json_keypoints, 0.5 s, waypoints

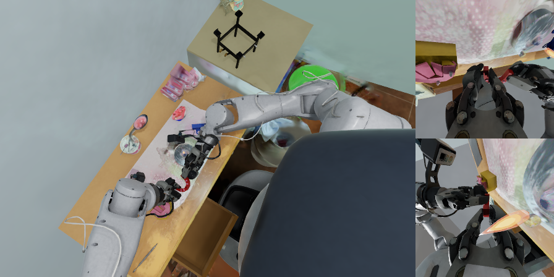R 325 -24 177, 13 93 -34, -29 -29 -91, 13. L 334 29 163, -29 -30 -91, 6 -95 29, 11. Camera 228 -7 972, 10 -22 -97, -90 -43 0
{"right": {"points": [309.1, -136.3, 217.8, 329.4, -19.7, 192.3, 320.1, -29.1, 162.5]}, "left": {"points": [369.7, 64.8, 271.9, 335.1, 14.7, 167.4, 333.4, 44.0, 158.4]}}

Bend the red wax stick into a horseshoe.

{"right": {"points": [311.7, -138.9, 215.8, 334.3, -20.3, 196.6, 321.1, -33.6, 154.4]}, "left": {"points": [366.8, 63.3, 272.4, 331.0, 18.2, 166.7, 329.9, 37.3, 160.8]}}
